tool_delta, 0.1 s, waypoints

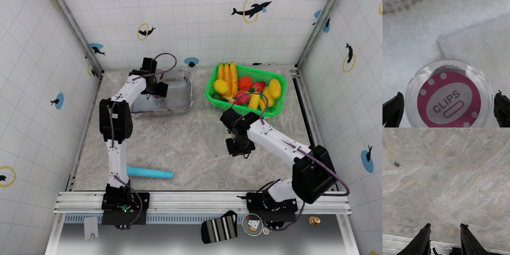R 147 868 355, 0 100 -1, 98 0 17, 28. L -220 892 709, 8 91 40, 98 0 -21, 83. Camera 971, -5 87 49, 100 5 0

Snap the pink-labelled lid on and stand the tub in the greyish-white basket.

R500500500499500499501 L501500498500499499509
